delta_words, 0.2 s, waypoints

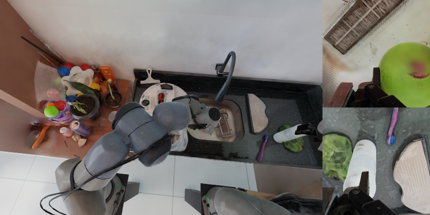R 652 661 179, 7 98 16, -90 0 43, 75. L 234 1003 379, -8 97 25, -54 17 -83, 67. Camera 949, 0 90 44, 100 0 0

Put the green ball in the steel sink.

R right 0 tipaway 0 open 1 L right 6 down 43 away 19 tipaway 2 ccw 1 close 11
